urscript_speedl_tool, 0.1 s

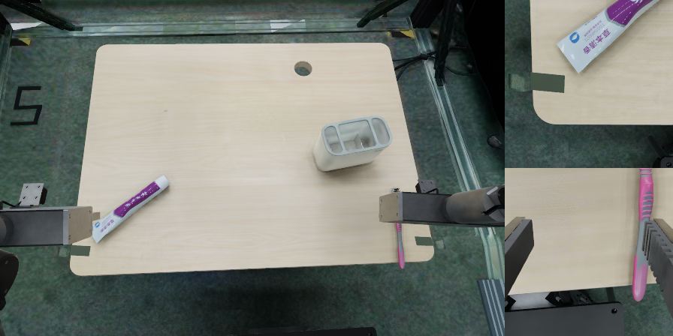R 319 668 160, 2 98 18, 100 -1 -5, 45. L -285 598 134, -2 95 30, 100 1 4, 92. Camera 807, 4 93 35, 100 -4 0

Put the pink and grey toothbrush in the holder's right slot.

speedl(in_tool([0.012, 0.030, 0.049, 0.01, -0.17, -0.03]), a=5) # right
rq_move(131) # right
speedl(in_tool([0.000, 0.000, 0.000, 0.00, 0.00, 0.00]), a=5) # left
rq_move(0) # left
